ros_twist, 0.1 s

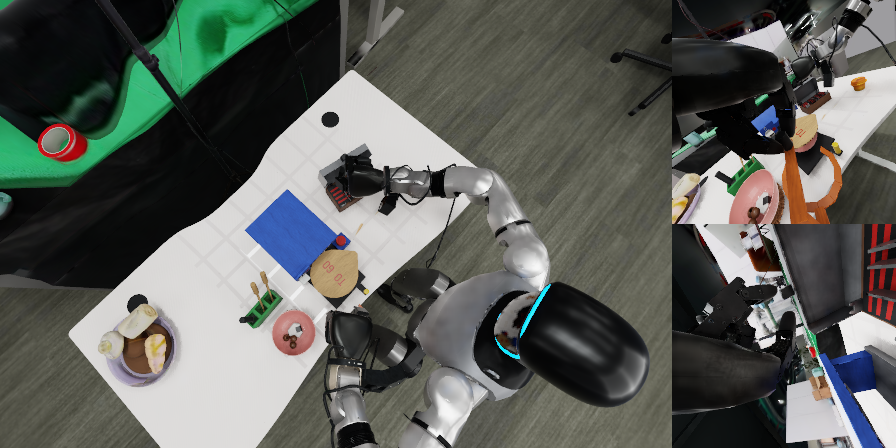R 437 -174 155, 76 -44 -48, 45 89 -9, 28, tips -9 68 128, 0 106 125, -44 51 62. L 194 153 178, 18 1 -98, -15 99 -2, 14, tips -14 -76 124, -12 -100 123, -52 -48 59. Camera 248 129 950, 15 -19 -97, -80 -61 0

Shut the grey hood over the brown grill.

right_twist: {linear: {x: -0.001, y: 0.007, z: -0.002}, angular: {x: 0.00, y: -0.01, z: 0.02}}
right_gripper: {position: 0.034}
right_thumb: {thumb_x: 0.000, thumb_y: 0.000, thumb_z: 0.000}
right_index: {index_x: 0.000, index_y: 0.000, index_z: 0.000}
right_middle: {middle_x: 0.000, middle_y: 0.000, middle_z: 0.000}
left_twist: {linear: {x: 0.088, y: -0.035, z: -0.087}, angular: {x: 0.03, y: -0.06, z: -0.19}}
left_gripper: {position: 0.000}
left_thumb: {thumb_x: 0.000, thumb_y: 0.000, thumb_z: 0.000}
left_index: {index_x: 0.000, index_y: 0.000, index_z: 0.000}
left_middle: {middle_x: 0.000, middle_y: 0.000, middle_z: 0.000}
